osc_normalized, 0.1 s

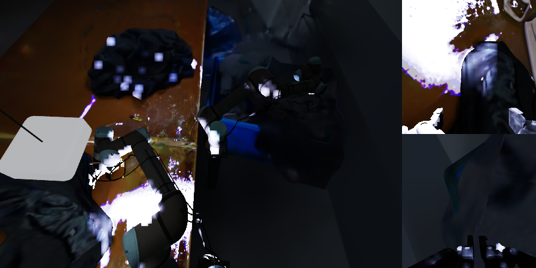R -796 -839 62, -44 26 -86, 73 -45 -51, 11. L 608 -5 240, 26 49 -83, 40 73 55, 88. Camera 72 310 1261, 3 -53 -85, -100 -5 0

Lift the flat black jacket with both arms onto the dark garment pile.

[-0.022, 0.006, -0.078, -0.005, -0.023, -0.006, 0.99, 0.000, 0.000, 0.000, 0.000, 0.000, 0.000, -1.00]
